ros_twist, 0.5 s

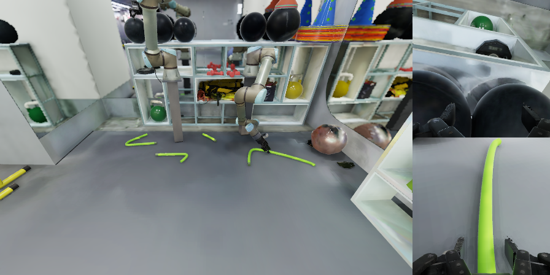R -382 -475 0, -38 -59 -71, -84 54 1, 56. L 373 590 1046, 49 0 -87, 1 100 1, 88. Camera -1538 341 971, 83 -15 -54, -18 -98 -1

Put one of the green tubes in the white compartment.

right_twist: {linear: {x: -0.001, y: -0.001, z: -0.004}, angular: {x: 0.00, y: 0.00, z: 0.00}}
right_gripper: {position: 0.056}
left_twist: {linear: {x: 0.000, y: 0.000, z: 0.000}, angular: {x: 0.00, y: 0.00, z: 0.00}}
left_gripper: {position: 0.088}
